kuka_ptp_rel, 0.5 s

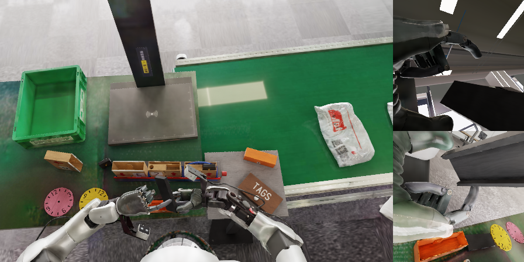R joints -36 -13 56 -87 -72 13 29, 282 49 254, -64 65 42, 47 76 -45, 53, tips 22 105 123, 23 168 124, 2 108 56, -15 114 66, -36 110 60. L joints -31 41 -48 -115 -76 28 -22, 301 106 305, 64 -65 -42, 34 72 -61, 92, tips 24 -93 133, 22 -200 119, 2 -109 60, -15 -115 69, -37 -114 64. Camera 73 -34 1300, 43 -1 -90, -3 -100 -1

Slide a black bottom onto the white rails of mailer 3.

R: GRIP(8.2)
L: PTP_REL {A1 -1.27, A2 -2.55, A3 -0.65, A4 2.61, A5 -0.90, A6 -0.36, A7 -0.11}
L: GRIP(73.4)
L: SET_thumb({thumb_x -0.9, thumb_y -4.2, thumb_z -1.4})
L: SET_index({index_x 0.1, index_y 13.7, index_z 5.8})
